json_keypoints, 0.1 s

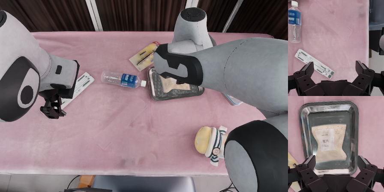R 566 -97 124, 0 0 -100, -99 -17 0, 85. L 334 262 313, 2 0 -100, -100 -2 -2, 85. Camera 126 -7 868, 40 5 -92, 9 -100 -2
{"right": {"points": [566.2, -96.3, 243.5, 618.1, -87.8, 123.5, 514.6, -105.6, 123.5]}, "left": {"points": [331.1, 262.1, 432.5, 281.5, 260.6, 311.3, 386.4, 262.8, 313.8]}}

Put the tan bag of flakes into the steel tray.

{"right": {"points": [563.8, -98.9, 246.6, 615.4, -88.9, 126.6, 512.0, -107.6, 126.7]}}
